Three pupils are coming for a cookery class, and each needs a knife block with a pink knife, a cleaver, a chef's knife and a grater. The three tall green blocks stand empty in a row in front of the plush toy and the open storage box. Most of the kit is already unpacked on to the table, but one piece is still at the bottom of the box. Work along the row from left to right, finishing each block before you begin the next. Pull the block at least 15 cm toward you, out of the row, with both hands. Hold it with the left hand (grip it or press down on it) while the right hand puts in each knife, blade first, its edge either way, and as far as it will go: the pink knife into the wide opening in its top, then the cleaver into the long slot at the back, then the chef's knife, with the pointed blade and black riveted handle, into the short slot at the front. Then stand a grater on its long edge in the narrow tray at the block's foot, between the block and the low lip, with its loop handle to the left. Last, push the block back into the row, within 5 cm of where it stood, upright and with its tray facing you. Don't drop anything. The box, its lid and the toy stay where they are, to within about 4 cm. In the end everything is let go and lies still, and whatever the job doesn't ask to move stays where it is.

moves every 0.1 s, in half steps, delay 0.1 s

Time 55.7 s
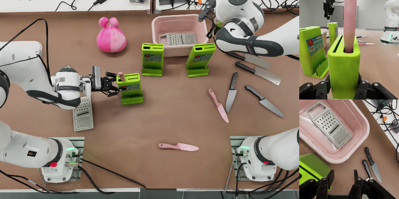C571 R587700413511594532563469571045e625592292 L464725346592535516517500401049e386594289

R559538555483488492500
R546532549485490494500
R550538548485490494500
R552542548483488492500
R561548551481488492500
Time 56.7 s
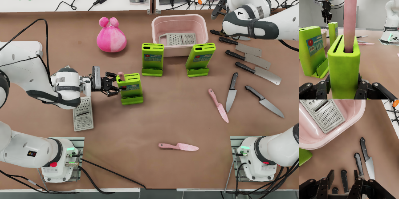C571 R608712425514597518552478582045e626600307 L464725346592535516517500401049e386594289

R548552542483488496500
R547556540481486494500
R554562542479486495500
R541552537481488496500
R541560537481488496500
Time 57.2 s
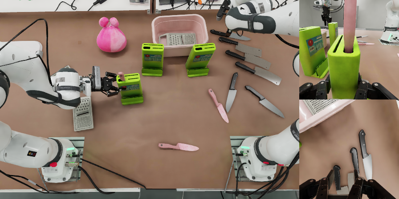C571 R620722431516598509545484588045e628607316 L464725346592535516517500401049e386594289

R543566537479486497500
R547574536477484497500
R534560534482488498500
R530568533482488498500
R526570529482490498500
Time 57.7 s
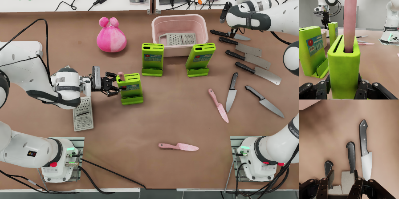C571 R628732434519598501538492592045e629616325 L464725346592535516517500401049e386594289

R521570526482490498500
R517562522486492500500
R513556521488492501500
R508548515490494501500
R503540512492496501500
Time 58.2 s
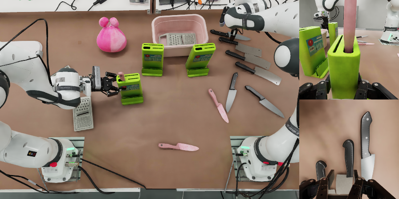C571 R631742437520598496534497594045e630624331 L464725346592535516517500401049e386594289

R501534510492496501500
R501530508492496501500
R503528508492498501500
R501528508494498503500
R501530508
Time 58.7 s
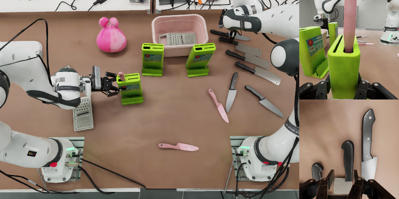C571 R632746437521598495533498594045e630627332 L464725346592535516517500401049e386594289

R501528506
R501522508
R499518508
R499514510
R497512510
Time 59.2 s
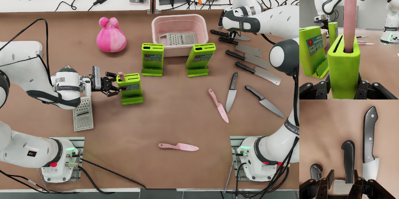C571 R632748437521598494533499594045e630629333 L464725346592535516517500401049e386594289

R497512510
R497512510
R497512508
R497510504
R498506500
hold
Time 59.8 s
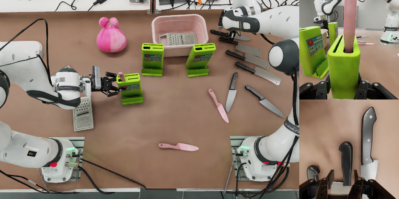C571 R632750438519598494532500595045e630631334 L464725346592535516517500401049e386594289

R498496496
R498494496
R500496496
R500496496
R501498496
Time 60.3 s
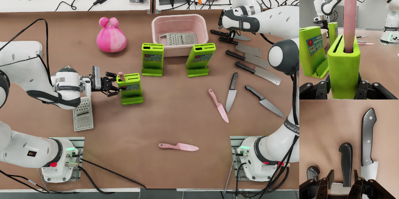C571 R632750438519598493532500595045e631631335 L464725346592535516517500401049e386594289

R501498496
R501498496
R501498496
R501498496
R501498496
R501498496
R501498496
R501498496
R501498496
R501498496
R501490496
R502484498
R500472500
R498462502500498498500
R499468504500496498500
R497478506500494498500
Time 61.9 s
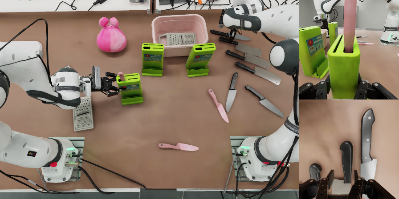C571 R632745438519598493532500595045e631629334 L464725346592535516517500401049e386594289

R495498507500494498500
R495512505
R497520504
R497526506
R499530508
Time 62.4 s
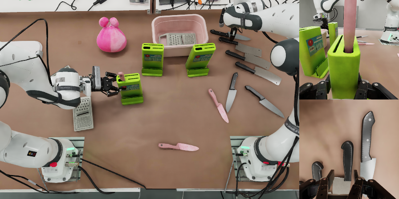C571 R631745438520598493530501595045e630628333 L464725346592535516517500401049e386594289

R499532512
R498528514
R498524516
R498518518
R499516520
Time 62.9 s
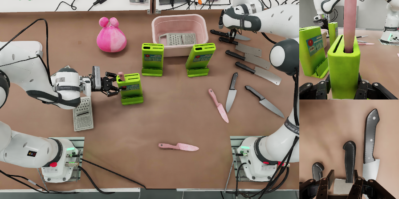C571 R631747437520598492530502595045e630629334 L464725346592535516517500401049e386594289

R499514520
R499514520
R499514520
R500510516
R502506514
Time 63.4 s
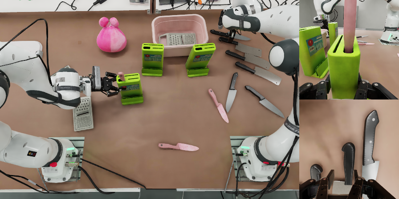C571 R631748438519598493530501595045e630630334 L464725346592535516517500401049e386594289

R503500512
R505498507
R506496503
R506496499
R503498496
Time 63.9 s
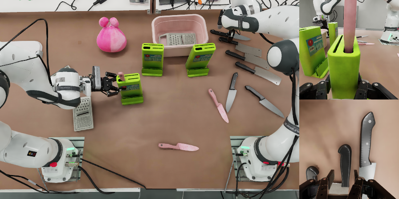C571 R631749440520598494529500596045e630632335 L464725346592535516517500401049e386594289

R501498496
R499500494
R499500494
R501500494
R501500494
R501500494
R501500496
R500498496
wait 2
R500492498
R500486498
R502476498
R503466496
R503466496500504500500
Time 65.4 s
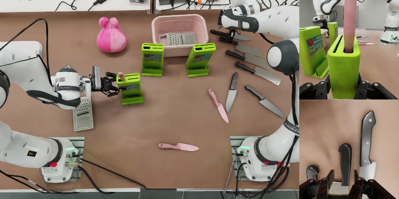C571 R631747439521598494529500596045e630631335 L464725346592535516517500401049e386594289

R505472495
R505488493500506502500
R503502494
R501510494
R499514494500506502500
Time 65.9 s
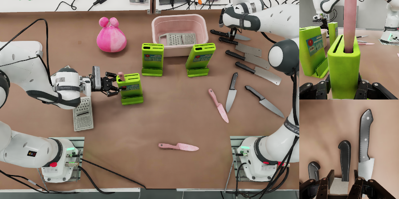C571 R633746439521597493530500595045e630630334 L464725346592535516517500401049e386594289

R498516496500506502500
R496520499500506502500
R496518500502506504500
R496514502502504504500
R497508504502504504500
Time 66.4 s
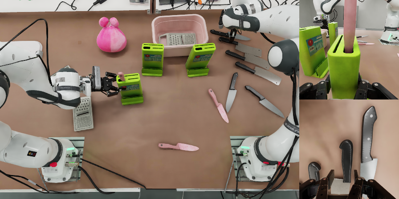C571 R633748438521597492530501595045e630631334 L464725346592535516517500401049e386594289

R495506505504504503500
R495506507504504503500
R495506507504504503500
R497504504502504504500
R496504502
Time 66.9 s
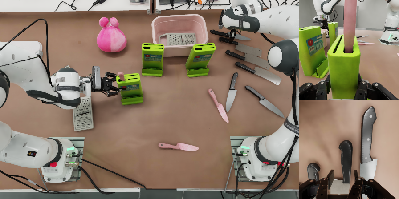C571 R633748439521598493531500595045e630631335 L464725346592535516517500401049e386594289

R498504500
R496504500
R496502500
hold
hold
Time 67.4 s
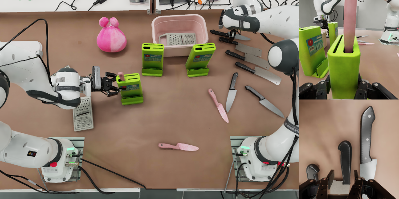C571 R633749439520598493532500595045e630631335 L464725346592535516517500401049e386594289

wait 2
R498500500
R496502502
R496508502
R496514502
R496516502
R496518502
R496518502
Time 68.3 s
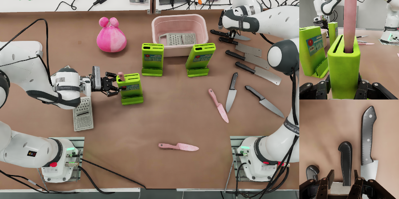C571 R632751438520598493532501595045e630632335 L464725346592535516517500401049e386594289

R497516504
R499516504
R499518504
R499514504
R499516504
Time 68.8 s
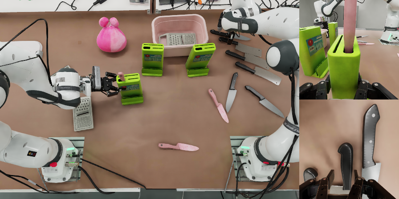C571 R632754438519598493532501595045e630633336 L464725346592535516517500401049e386594289

R499518506
R499516506
R499510506
R499506506
R499502508
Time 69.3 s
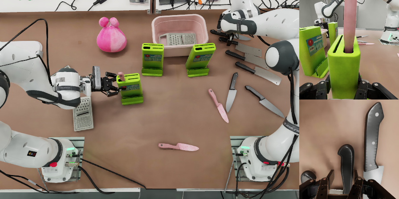C571 R632756438519598493532501595045e630634336 L464725346592535516517500401049e386594289

R499500508
R499500508
R501500506
R501500506
R500502502
hold
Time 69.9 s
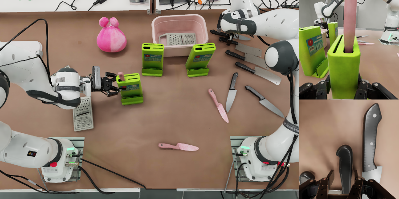C571 R632756439519598493532500595045e630635336 L464725346592535516517500401049e386594289

hold
hold
hold
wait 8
R502498498500500498460
R500498500500500498460
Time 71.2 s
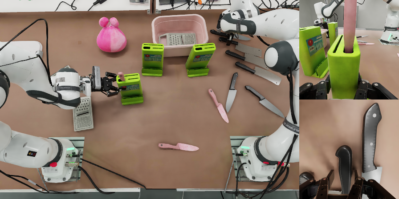C571 R632756439519598493532500595037e630635337 L464725346592535516517500401049e386594289

R500498500500500498460
R500498500500500498471
R500498500500500500471
R500498500500500500471
hold
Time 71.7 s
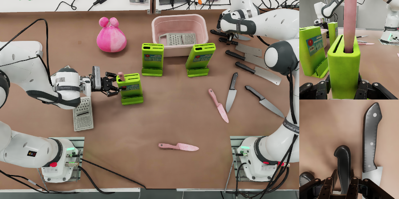C571 R632756439519598493532501595029e630635336 L464725346592535516517500401049e386594289

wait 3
R500490500
R500482500
R498458498502500500490
R494436497504502500490
R482402486508506501490
R471378475513510504490
R454364457517514506490
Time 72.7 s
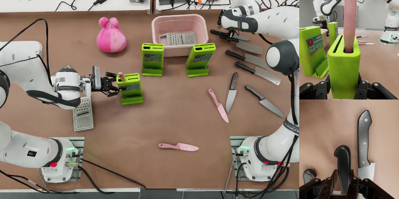C571 R629743441519598497536496593029e629627332 L464725346592535516517500401049e386594289

R440358441519516510490
R425364431524516511490
R418372424524518513490
R411382416524518513490
R409388417524518515490
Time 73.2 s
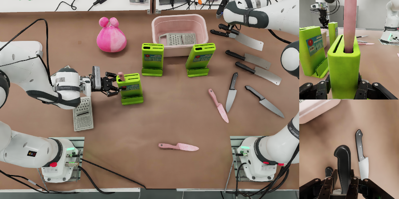C571 R616720435516598508545486588029e627611319 L464725346592535516517500401049e386594289

R407394417526516515490
R405398417526516517490
R405402417526516517490
R405404417526516515490
R403406419528516515490
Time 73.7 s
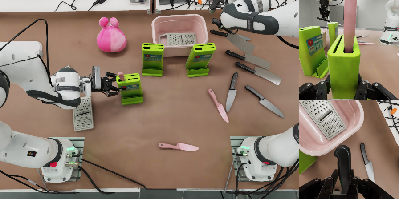C571 R594699422508597523557477578029e626597300 L464725346592535516517500401049e386594289

R404408421528516515490
R402412422530514514490
R402416422530514516490
R412428428528512515490
R425438435524510515490
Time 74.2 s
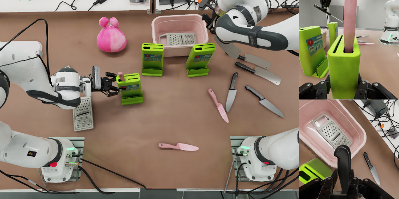C571 R573683410504592538567470567029e626590286 L464725346592535516517500401049e386594289

R435446444522508513490
R459462459515506510490
R459464461517506510490
R453462460518506512490
R440456455520506514490
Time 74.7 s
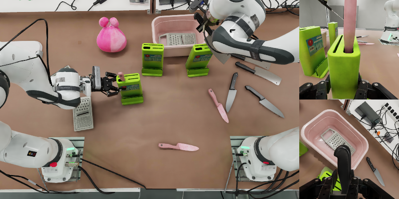C571 R561676404501588547573468560029e627588279 L464725346592535516517500401049e386594289

R453464460515504510490
R450462456517504510490
R448460456518506512490
R440456453520506514490
R453464460516504512490
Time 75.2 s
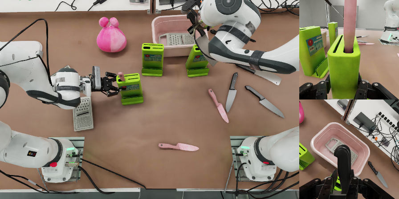C571 R551669398499584554578467553029e627587275 L464725346592535516517500401049e386594289

R450464458518502512490
R448462456518504514490
R439458451520506514490
R452468458516502512490
R448466456516502512490
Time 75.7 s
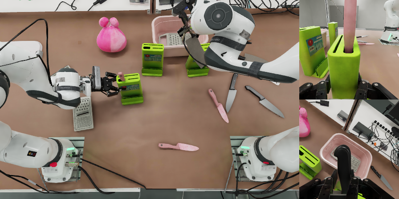C571 R538662390495578563583468546029e627586271 L464725346592535516517500401049e386594289

R448462456518504512490
R440458453520506514490
R451464460515504510490
R449462460516504512490
R445458463518506512490
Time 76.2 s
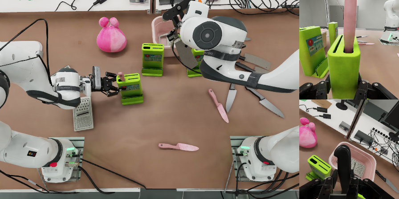C571 R528658384492571569586470541029e626586269 L464725346592535516517500401049e386594289

R437454460520508514490
R447464466515504510490
R441466463516504512490
R435468466518504512490
R427466463520506514490
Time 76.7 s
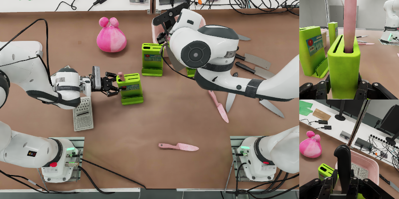C571 R518650377490562578591474533029e625586268 L464725346592535516517500401049e386594289

R436476470515504510490
R428480469516504512490
R424480471516504514490
R413480466518506516490
R426488473514502512490
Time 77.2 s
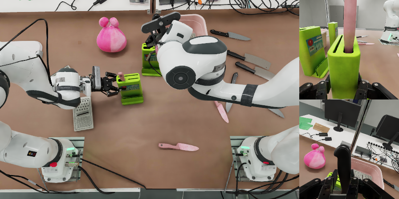C571 R506644369489551585594478525029e622587268 L464725346592535516517500401049e386594289

R422490471514502514490
R418490470518504516490
R411488467520506518490
R426496471514504512490
R420502470514502512490
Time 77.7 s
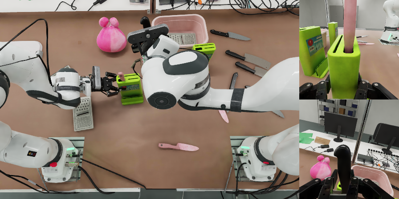C571 R494640362488539591597486518029e615589272 L464725346592535516517500401049e386594289

R414504472516504514490
R416506472518504514490
R412520471514502512490
R414528472509500509490
R423530479507500505490
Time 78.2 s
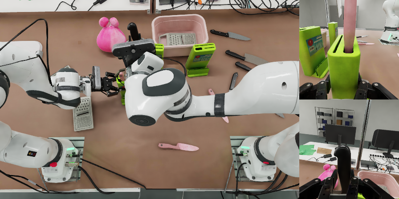C571 R481640356489527596599494513029e605594277 L464725346592535516517500401049e386594289

R440526487
R448524490
R455524492
R461522491
R463522491
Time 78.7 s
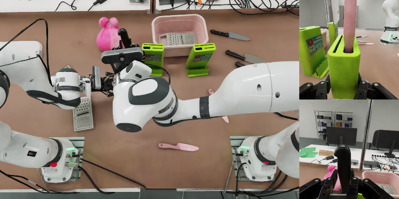C571 R475642355489526596599496512029e598598280 L464725346592535516517500401049e386594289

R465520490502498498490
R468518490
R468520490
R468520490
R473520491
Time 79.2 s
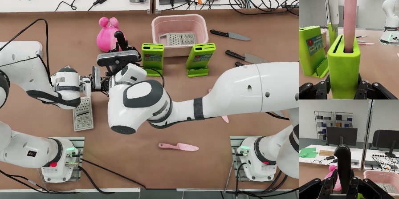C571 R471644354490525596599496512029e595600281 L464725346592535516517500401049e386594289

R477516493
R481514494
R483512496
R485510496
R485512496
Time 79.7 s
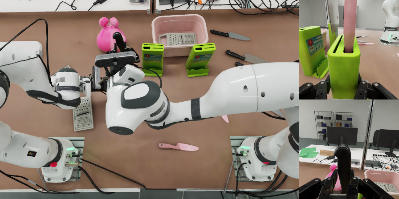C571 R470645354490525596599496512029e594602282 L464725346592535516517500401049e386594289

R487512496
R490508497
R494504499
hold
hold
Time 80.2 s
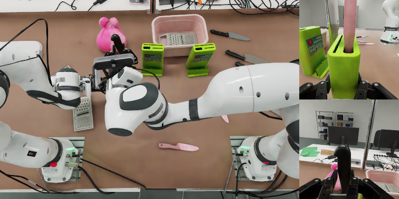C571 R468646353489525596599495513029e593602282 L464725346592535516517500401049e386594289

R502496500
hold
hold
hold
R504504498498496500490
R505508493496494502490
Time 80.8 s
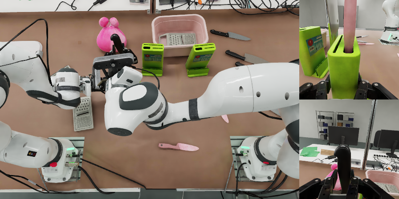C571 R468646353489525596599495513029e593602282 L464725346592535516517500401049e386594289

R507512493497494504490
R509514495497494504490
R512516497497496504490
R514514498
R514510498
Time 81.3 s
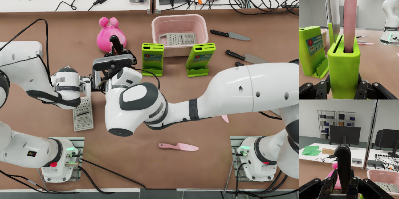C571 R467648353487526596599495515029e593602282 L464725346592535516517500401049e386594289

R514508498
R514506498
R514506498
R514506498
R516504498
R514500498
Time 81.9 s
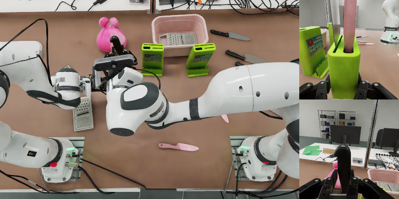C571 R468649353486527595599496516029e593602282 L464725346592535516517500401049e386594289

R512498497
R505498495
R501500496
R498504498
R498504500
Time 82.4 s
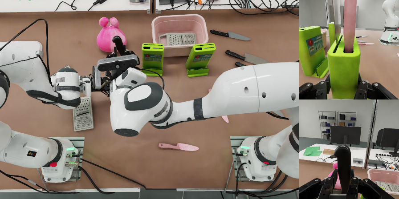C571 R469648352485526595599497516029e595600281 L464725346592535516517500401049e386594289

R498504502
R498504502
R496502502
R496502502
R496502500
R496502500
R496500500
R496500500
R496500500
R496500500
R496500500
R496502500
R496502500
R496502500
R496502500
hold
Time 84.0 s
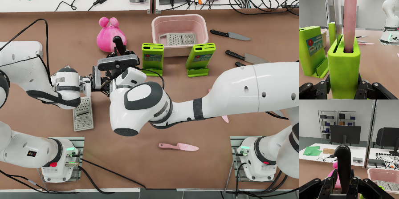C571 R469648353485527595599498516029e595601282 L464725346592535516517500401049e386594289

hold
hold
hold
hold
hold
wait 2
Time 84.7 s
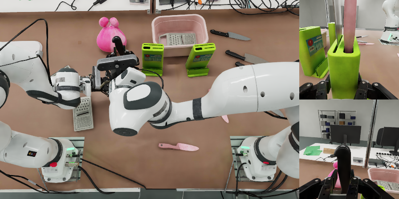C571 R469649352485527595599498516029e595601282 L464725346592535516517500401049e386594289

hold
R502500502
R502500504
R502500504
R502500504
R500500504
R500500504
R502500504
R500500504
R500498504
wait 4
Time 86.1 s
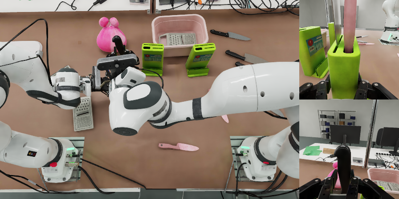C571 R469649353486527595599497516029e595601282 L464725346592535516517500401049e386594289

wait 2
R500502500
R500504498
R500508498
R500510498
R500512498
R500512498
R500510498
R500508498
